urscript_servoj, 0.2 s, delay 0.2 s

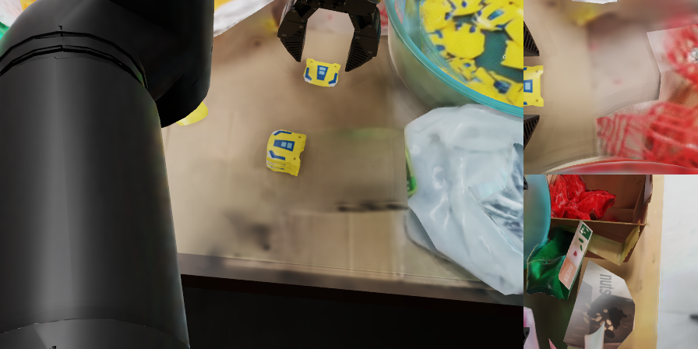R joints 3 -10 -34 -149 -7 66 43, 486 -338 286, 94 26 -24, 27 -96 1, 108. L joints 96 171 88 -37 124 63 37, 591 59 31, 16 -4 -99, -24 -97 0, 52. Camera -10 199 702, 54 -7 -84, -4 -100 6
servoj([0.0568, -0.1727, -0.5910, -2.5991, -0.1293, 1.1475, 0.7445]) # right
rq_move(0) # right
servoj([1.6699, 2.9881, 1.5388, -0.6426, 2.1563, 1.1073, 0.6507]) # left
rq_move(132) # left

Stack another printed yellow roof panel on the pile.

servoj([1.6800, 2.9958, 1.5299, -0.6273, 2.1356, 1.0962, 0.6211]) # left
rq_move(131) # left
